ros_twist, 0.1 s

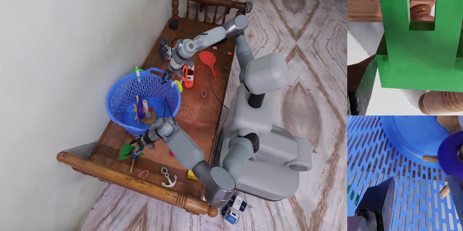R 552 -87 304, 47 14 -87, -28 96 1, 42. L 585 389 229, 67 36 -65, -33 93 18, 65. Camera 241 638 1180, 16 -49 -86, -95 -31 0

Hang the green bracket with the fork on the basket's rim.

right_twist: {linear: {x: -0.042, y: -0.173, z: 0.015}, angular: {x: -0.01, y: -0.02, z: -0.05}}
right_gripper: {position: 0.042}
left_twist: {linear: {x: -0.078, y: -0.044, z: 0.132}, angular: {x: 0.14, y: -0.05, z: -0.08}}
left_gripper: {position: 0.024}
